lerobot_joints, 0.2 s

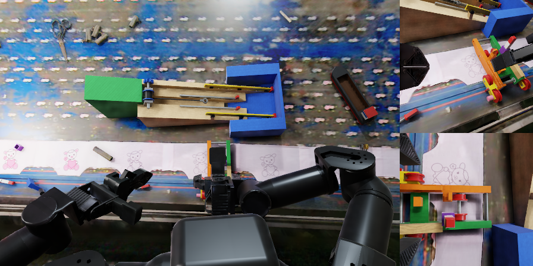R joints -59 -29 106 -130 -115 -16 -88, 253 8 68, 31 4 -95, 2 -100 -4, 100. L joints -64 112 -104 -151 -10 9 -22, 250 230 155, 39 -44 -81, -82 24 -53, 0. Camera 153 -7 1102, 24 7 -97, 1 -100 -7
{"right_j1.pos": -59.5, "right_j2.pos": -29.5, "right_j3.pos": 106.4, "right_j4.pos": -129.8, "right_j5.pos": -115.2, "right_j6.pos": -16.0, "right_j7.pos": -88.5, "right_grip.pos": 97, "left_j1.pos": -64.0, "left_j2.pos": 112.4, "left_j3.pos": -103.5, "left_j4.pos": -151.3, "left_j5.pos": -10.3, "left_j6.pos": 9.3, "left_j7.pos": -22.2, "left_grip.pos": 0}

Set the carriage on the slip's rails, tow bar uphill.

{"right_j1.pos": -64.8, "right_j2.pos": -28.1, "right_j3.pos": 112.3, "right_j4.pos": -130.0, "right_j5.pos": -115.9, "right_j6.pos": -20.7, "right_j7.pos": -88.9, "right_grip.pos": 98, "left_j1.pos": -66.9, "left_j2.pos": 116.9, "left_j3.pos": -105.3, "left_j4.pos": -150.0, "left_j5.pos": 4.9, "left_j6.pos": 8.2, "left_j7.pos": -18.2, "left_grip.pos": 0}
